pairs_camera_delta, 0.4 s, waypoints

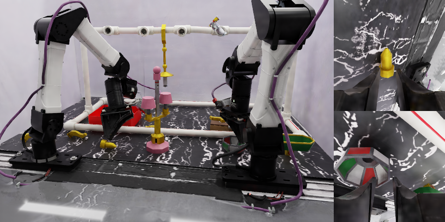R 252 91 813, 0 93 36, 89 -16 43, 30. L -191 82 840, 20 95 -26, 3 -27 -96, 29. Camera 383, 0 -95 -31

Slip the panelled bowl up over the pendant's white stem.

R: position x=+1 y=+2 z=+13 rotation rx=-2.9 ry=-1.2 rz=-0.4 grip=+1 | L: position x=-2 y=-7 z=+2 rotation rx=+1.3 ry=+0.5 rz=+0.2 grip=-1
